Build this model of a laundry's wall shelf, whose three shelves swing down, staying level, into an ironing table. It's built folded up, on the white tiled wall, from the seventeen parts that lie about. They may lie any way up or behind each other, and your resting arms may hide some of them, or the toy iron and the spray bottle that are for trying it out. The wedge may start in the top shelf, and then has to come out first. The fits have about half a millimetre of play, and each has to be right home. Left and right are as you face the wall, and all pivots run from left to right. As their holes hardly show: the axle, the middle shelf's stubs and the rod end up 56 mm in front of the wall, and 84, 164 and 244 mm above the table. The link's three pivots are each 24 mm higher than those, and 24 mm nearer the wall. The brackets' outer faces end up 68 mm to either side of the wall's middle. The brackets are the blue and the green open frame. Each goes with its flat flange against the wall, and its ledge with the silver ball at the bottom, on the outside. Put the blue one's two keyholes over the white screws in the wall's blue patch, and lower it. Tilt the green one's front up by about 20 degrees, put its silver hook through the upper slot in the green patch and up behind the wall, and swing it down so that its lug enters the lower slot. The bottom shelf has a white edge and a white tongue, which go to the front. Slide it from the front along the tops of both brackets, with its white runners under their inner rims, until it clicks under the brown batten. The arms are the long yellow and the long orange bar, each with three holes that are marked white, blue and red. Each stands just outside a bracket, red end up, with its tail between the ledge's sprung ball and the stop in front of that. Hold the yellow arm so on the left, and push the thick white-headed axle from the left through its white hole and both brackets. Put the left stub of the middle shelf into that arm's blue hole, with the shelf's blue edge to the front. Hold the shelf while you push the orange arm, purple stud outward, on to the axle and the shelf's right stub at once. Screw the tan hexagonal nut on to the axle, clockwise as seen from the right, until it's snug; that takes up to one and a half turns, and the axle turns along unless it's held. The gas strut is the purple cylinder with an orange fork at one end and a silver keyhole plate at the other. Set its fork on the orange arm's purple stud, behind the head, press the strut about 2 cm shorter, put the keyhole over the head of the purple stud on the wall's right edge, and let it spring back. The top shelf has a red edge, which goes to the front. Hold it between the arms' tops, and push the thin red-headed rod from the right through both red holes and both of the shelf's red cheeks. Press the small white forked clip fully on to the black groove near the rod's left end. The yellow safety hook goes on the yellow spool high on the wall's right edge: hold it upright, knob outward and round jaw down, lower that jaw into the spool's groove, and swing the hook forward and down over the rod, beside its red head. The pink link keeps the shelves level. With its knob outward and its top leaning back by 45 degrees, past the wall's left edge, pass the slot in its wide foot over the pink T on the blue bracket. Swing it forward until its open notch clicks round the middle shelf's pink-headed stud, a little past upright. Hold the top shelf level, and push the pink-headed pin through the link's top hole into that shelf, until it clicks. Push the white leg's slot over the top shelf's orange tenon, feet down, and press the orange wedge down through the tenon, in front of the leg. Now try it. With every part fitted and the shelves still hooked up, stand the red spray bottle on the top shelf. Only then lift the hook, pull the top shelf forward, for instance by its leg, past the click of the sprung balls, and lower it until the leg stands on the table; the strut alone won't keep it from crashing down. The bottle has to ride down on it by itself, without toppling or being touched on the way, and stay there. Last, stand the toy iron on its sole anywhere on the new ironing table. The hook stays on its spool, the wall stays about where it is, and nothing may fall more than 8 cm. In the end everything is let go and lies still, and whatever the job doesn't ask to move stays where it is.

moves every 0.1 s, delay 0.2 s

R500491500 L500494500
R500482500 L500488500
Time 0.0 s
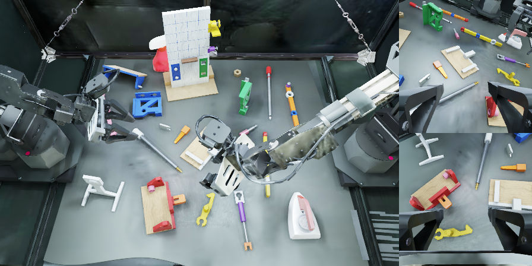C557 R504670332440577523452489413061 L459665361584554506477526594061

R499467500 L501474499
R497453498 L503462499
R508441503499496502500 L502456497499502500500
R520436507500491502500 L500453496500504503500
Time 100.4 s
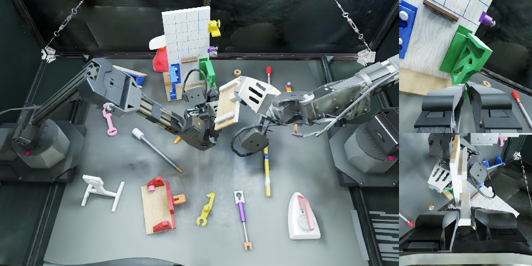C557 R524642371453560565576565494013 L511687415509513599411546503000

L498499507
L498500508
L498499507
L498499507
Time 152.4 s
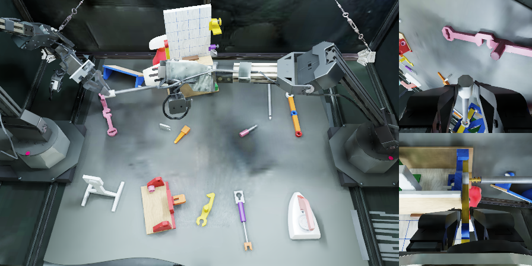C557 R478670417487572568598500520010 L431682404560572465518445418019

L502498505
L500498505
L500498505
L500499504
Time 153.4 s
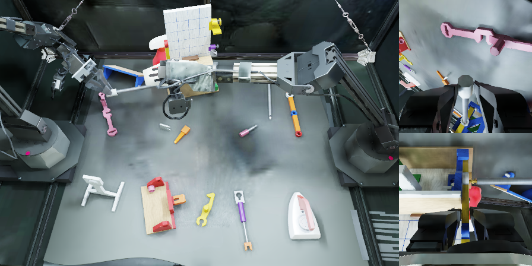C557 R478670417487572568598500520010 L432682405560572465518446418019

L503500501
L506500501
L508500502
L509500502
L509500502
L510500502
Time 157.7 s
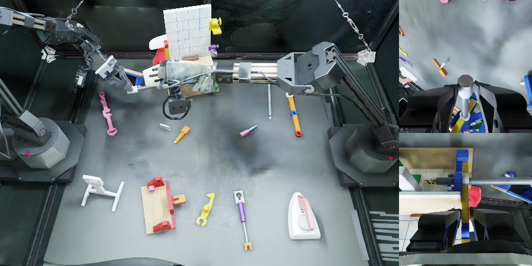C557 R478670416487572568598500520010 L448682408559572464517445418019

L511499502
L508500502
L508500502
L509499502
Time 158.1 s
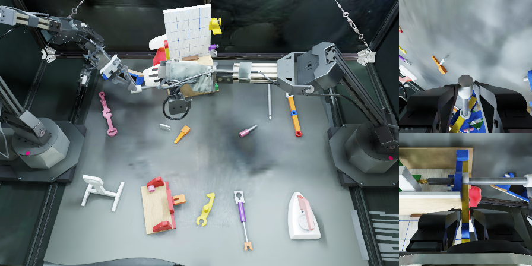C557 R478670416487572568598500520010 L451682409559572464517445418019

L510499502
L511499503
L511499502
L511499502
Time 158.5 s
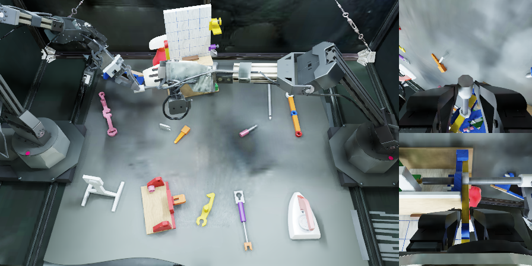C557 R478670416487572568598500520010 L453682409559572464518445418019

L508499502
L508499502
L509499502
L510499503
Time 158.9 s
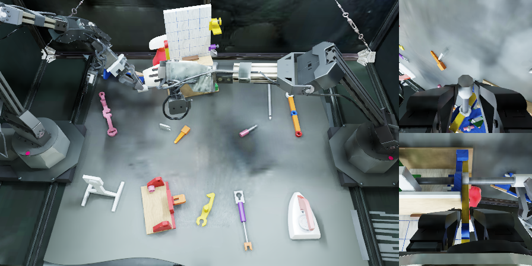C557 R478670416487572568598500520010 L456682410559572464517445418019

L511499503
L511499503
L511499503
L508499502
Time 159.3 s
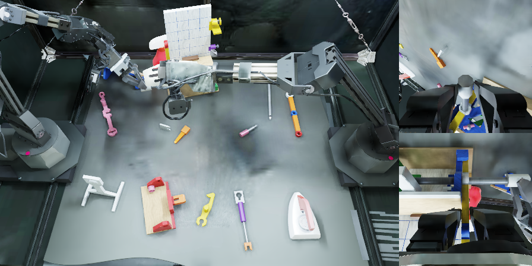C557 R478670416487572568598500520010 L459682410559572464517445418019

L505499502
L503499501
L503500500
L502499501
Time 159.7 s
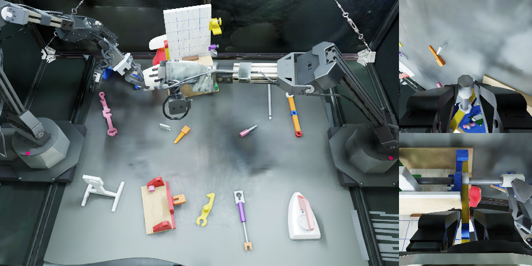C557 R478670416487572568598500520010 L460682411559572464517445418019

L502499501
L502499501
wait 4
L502500501500501500490
L503500501
L504500501
L505499501
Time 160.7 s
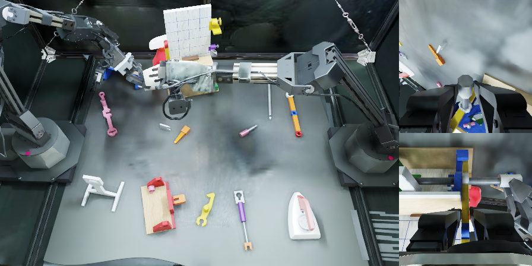C557 R478670416487572568598500520010 L461682411559572464517445418019

L505500501
L505500502
L505499502
L506499501
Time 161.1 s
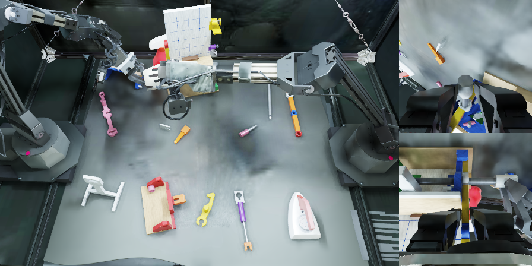C557 R478670416487572568598500520010 L463682412559572464516445418019

L506499502
L506500502
L504500501
hold
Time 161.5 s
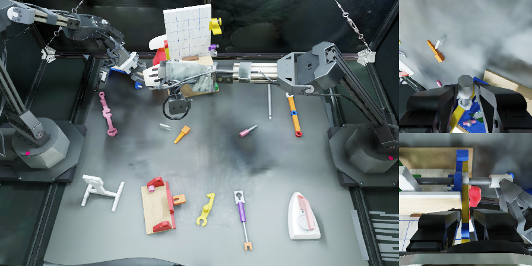C557 R478670416487572568598500520010 L465682412559572464516445418019

hold
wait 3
L503499501
L505499502
L505500501
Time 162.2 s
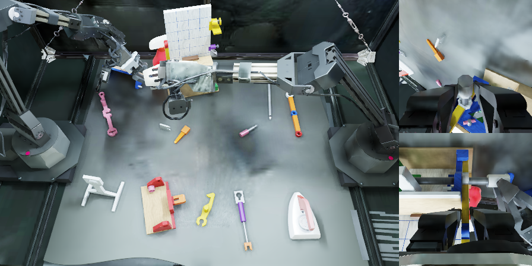C557 R478670416487572568598500520010 L466682412559572464517445418019

L506500501
L507500501
L506500501
L506500501
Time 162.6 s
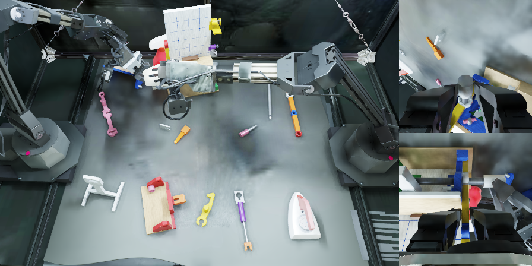C557 R478670416487572568598500520010 L468682413559572464517445418019

L507500502
L506500501
L507500501
L500500500
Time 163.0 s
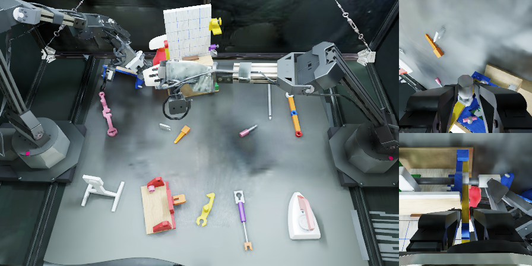C557 R478670416487572568598500520010 L469682413559572464517445418019

L500500500
hold
hold
L499500500504500501490
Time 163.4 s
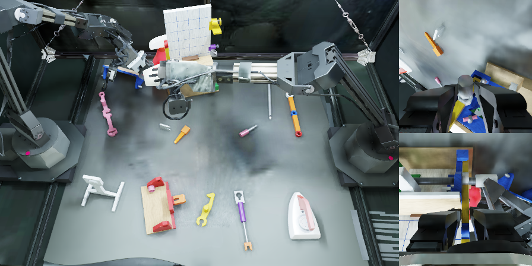C557 R478670416487572568598500520010 L471682413559572464517445418019

L499500500508500502490
L499500500512500503490
L499499499513500503490
L498501499503500501490
L498501499493500498490
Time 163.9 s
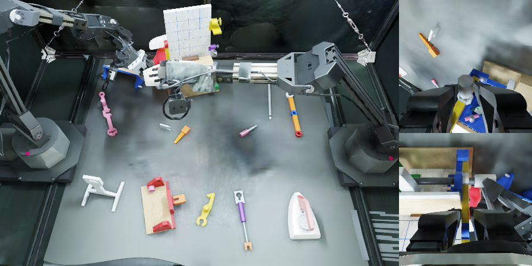C557 R478670416487572568598500520010 L471682413558576471518453413019

L498501500485500497490
L500500501482500496490
L500499500483501496490
L502498500485501496490
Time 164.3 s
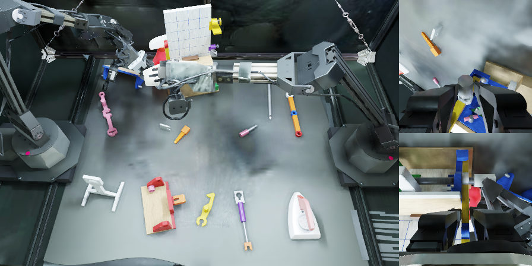C557 R478670416487572568598500520010 L471682413559573465517446418019

L503500500497500499490
L503500502508500502490
L503500501511500502490
L500500501511500502490
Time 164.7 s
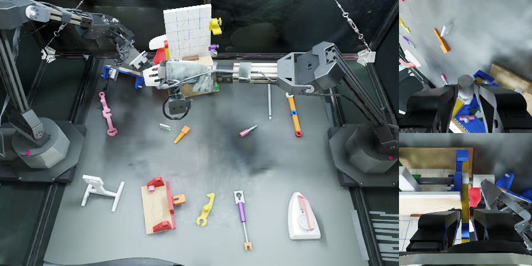C557 R478670416487572568598500520010 L472682413560566456515436425019

L498500500507500501490
L497500500503500501490
L497500499
L498500499
